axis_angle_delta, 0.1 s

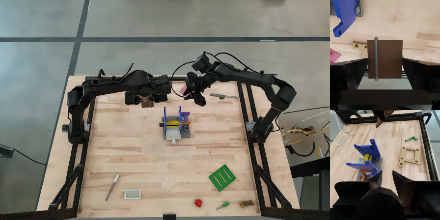R 177 -86 151, -19 65 -73, 98 15 -13, 23. L 139 106 183, 27 2 -96, -10 99 -1, 59. Camera -302 28 1027, 42 -1 -91, 0 -100 1

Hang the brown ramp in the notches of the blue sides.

right gripper: 2.3
left position: -0.4 -1.1 0.6; rotation: -0.48 -0.12 0.87 7.6; gripper: 1.9
